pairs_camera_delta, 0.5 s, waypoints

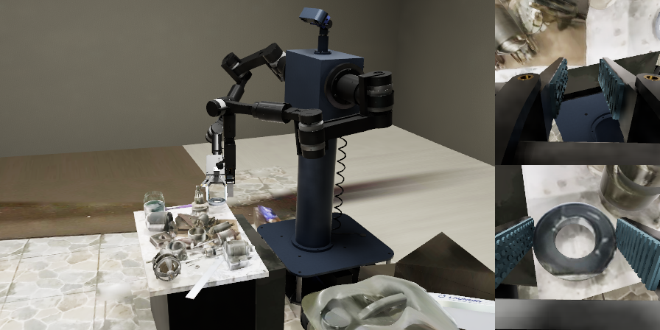R -131 149 2110, 2 91 -42, -100 1 -4, 69. L -69 103 1936, -1 94 34, -9 -34 94, 30. Camera 894, 0 -94 -34

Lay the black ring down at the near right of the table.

R: position x=+1 y=+11 z=+4 rotation rx=-0.2 ry=-0.1 rz=-0.2 grip=-9 | L: grip=+2
